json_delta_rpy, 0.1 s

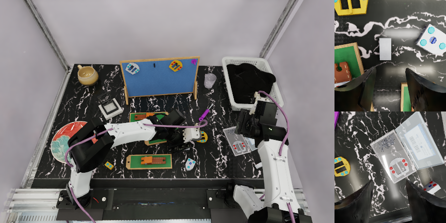R 245 -363 169, 61 -16 -78, -25 -97 1, 50. L 221 -98 43, -2 -60 -80, -100 -3 4, 47. Camera -124 -21 889, 54 -2 -84, 0 -100 2

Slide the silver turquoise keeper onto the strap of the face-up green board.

{"left": {"position": {"x": 0.7, "y": -1.4, "z": 0.7}, "rotation": {"roll": -0.2, "pitch": 0.1, "yaw": 0.2}, "grip": 0.57}}
